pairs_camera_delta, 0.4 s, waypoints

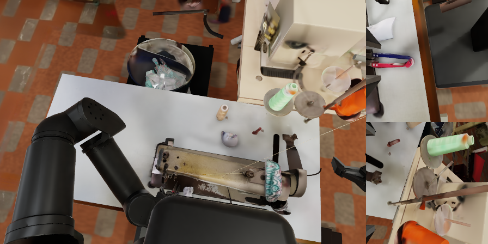R 503 94 683, -19 -57 80, 98 -20 9, 106. L -44 296 824, 0 21 98, -95 -30 7, 38. Camera 944, 0 -30 -95

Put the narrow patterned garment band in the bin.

R: grip=+1 | L: position x=-49 y=+23 z=-20 rotation rx=-10.5 ry=-3.7 rz=-7.3 grip=+1
